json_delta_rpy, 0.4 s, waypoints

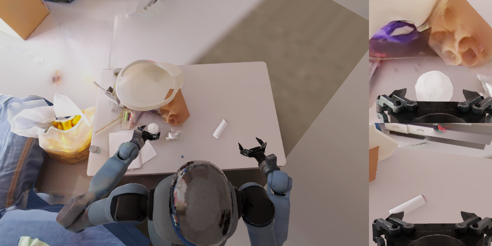R 305 -326 170, 79 21 -58, 28 -96 3, 103. L 424 228 31, 64 -30 -71, -42 -91 1, 103. Camera 43 33 1218, 33 -1 -94, -1 -100 0

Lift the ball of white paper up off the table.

{"left": {"position": {"x": 8.0, "y": -2.1, "z": -8.0}, "rotation": {"roll": 0.4, "pitch": -0.1, "yaw": -0.3}}}
